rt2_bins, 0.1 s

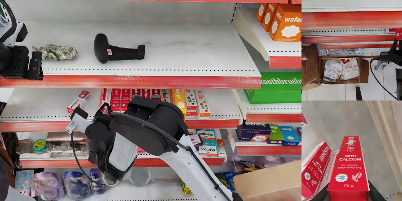R 380 105 89, 100 2 2, -1 -44 90, 30. L 276 274 315, 50 1 -87, -2 -100 -2, 98. Camera -223 -16 702, 72 -4 -69, -4 -100 2

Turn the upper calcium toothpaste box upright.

0 129 128 126 166 128 129 189 128 128 128 128 128 128 0
